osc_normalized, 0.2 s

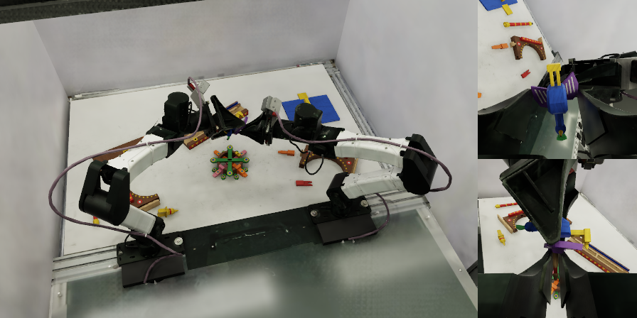R 193 -33 269, 45 89 -2, 88 -44 19, 6. L 207 -9 280, 25 -95 -18, -45 -28 85, 64. Camera -595 162 1148, 61 -14 -78, -22 -98 0

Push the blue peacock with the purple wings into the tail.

[-0.002, 0.000, 0.002, 0.006, 0.001, 0.010, 1.00, -0.004, -0.001, 0.007, -0.006, -0.018, -0.003, 0.30]
